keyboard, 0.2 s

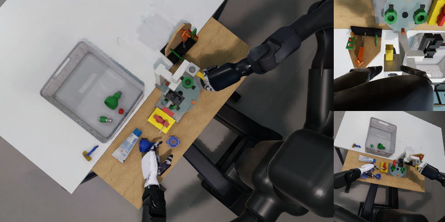R 134 1056 232, -42 86 29, -59 -1 -81, 31, tips -30 95 160, -34 144 176, -32 94 110, -52 98 108, -68 101 103. L -1 1240 -26, 71 58 40, -58 15 80, 56, tips -7 103 161, -6 180 165, 9 105 109, 27 109 111, 48 115 108. Camera 1351, 0 99 10, 100 0 0

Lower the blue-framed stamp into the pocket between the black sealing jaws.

R> w1 z6 L> a24 r3 s8 k2 e1 j2 z5
